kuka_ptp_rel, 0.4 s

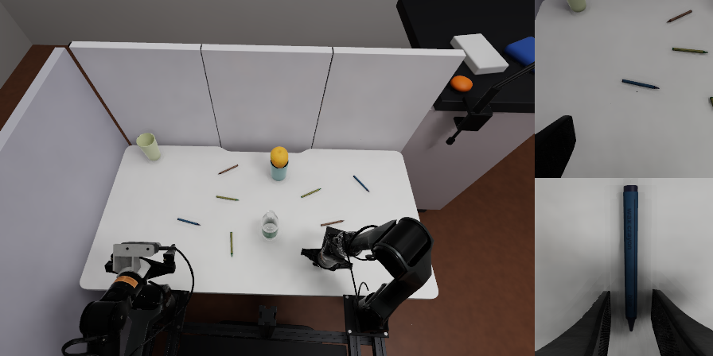R joints 42 98 -21 -28 17 84, 151 -192 13, 8 -3 -100, -27 -96 0, 26. L joints 1 0 -27 -2 66 1, 107 301 257, 79 -2 -61, 0 -100 3, 100. Camera -115 -3 1005, 52 1 -86, 3 -100 1

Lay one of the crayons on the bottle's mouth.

R: PTP_REL {A1 0.48, A2 -0.12, A3 0.26, A4 -1.76, A5 -0.89, A6 2.24}
R: GRIP(0.0)
